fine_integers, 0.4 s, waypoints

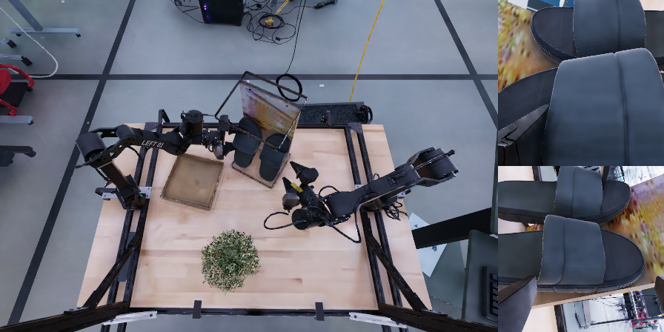R 60 -120 193, 87 46 -17, 29 -20 94, 79. L 200 42 173, 6 -97 -22, -35 19 -92, 62. Camera -251 4 931, 41 1 -91, 1 -100 -1
5999,-12033,19272,13431,16002,16333,7897,19957,4189,17292,4716,-22804,18432,6224

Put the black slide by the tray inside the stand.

5992,-12024,19245,13451,15987,16196,7934,20159,3991,16692,4651,-22760,18417,2246
